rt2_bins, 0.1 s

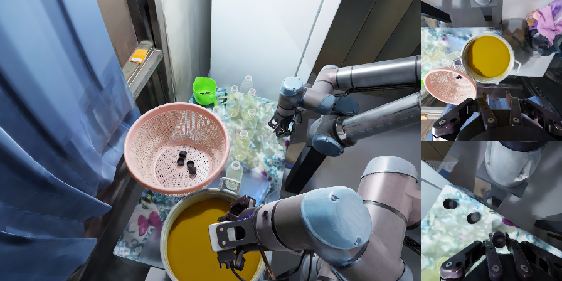R 215 -239 48, -6 -3 -100, -45 89 0, 32. L 372 359 442, 50 -2 -86, 4 100 0, 52. Camera 356 505 1036, 13 -53 -84, -97 -24 0

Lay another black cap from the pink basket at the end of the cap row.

0 128 128 128 128 128 128 254 128 128 128 128 128 128 102
